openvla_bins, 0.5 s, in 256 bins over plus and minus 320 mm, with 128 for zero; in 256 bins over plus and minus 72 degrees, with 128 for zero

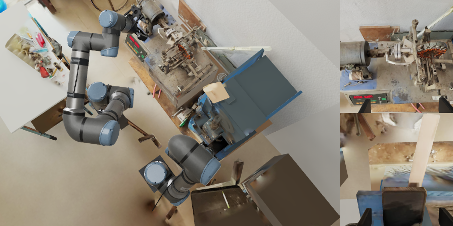R 256 241 1877, 25 3 97, -60 -78 18, 88. L -143 -428 1538, 39 -10 92, 60 79 -17, 88. Camera 1831, 0 -22 -98

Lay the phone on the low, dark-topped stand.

131 128 143 128 128 129 255 128 128 128 128 128 128 255
